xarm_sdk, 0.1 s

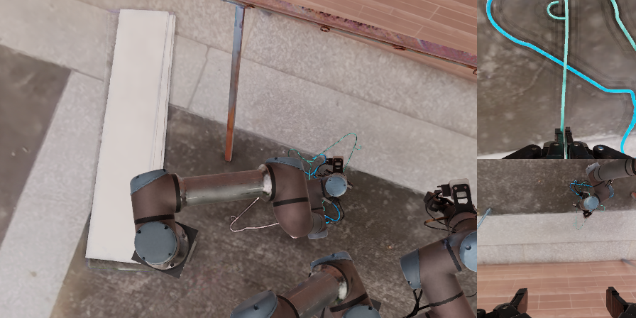R 373 -365 1038, 46 1 -89, 0 100 1, 88. L 502 -193 70, 29 -10 -95, 18 98 -5, 4. Camera 54 78 2508, 15 6 -99, 37 -93 0
right.set_servo_cartesian([373.0, -365.3, 1038.2, 179.1, 27.3, 179.4])
right.set_gripper_position(850)
left.set_servo_cartesian([501.7, -193.3, 70.4, -176.9, 17.7, 170.4])
left.set_gripper_position(42)

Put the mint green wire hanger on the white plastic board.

left.set_servo_cartesian([528.0, -197.1, 99.5, -177.1, 20.7, 170.3])
left.set_gripper_position(0)
